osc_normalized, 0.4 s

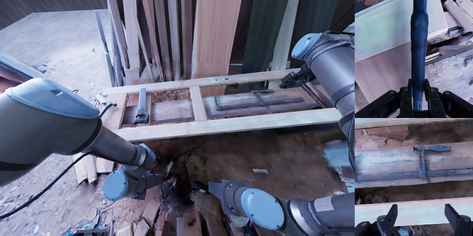R 600 -564 261, 8 1 -100, 14 -99 0, 87. L 360 659 123, 0 0 -100, 17 99 0, 25. Camera 76 -2 758, 47 11 -88, 11 -99 -7

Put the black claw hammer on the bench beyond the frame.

[0.000, 0.000, 0.000, 0.000, 0.000, 0.000, -1.00, -0.002, -0.003, 0.074, 0.000, 0.000, 0.000, 1.00]
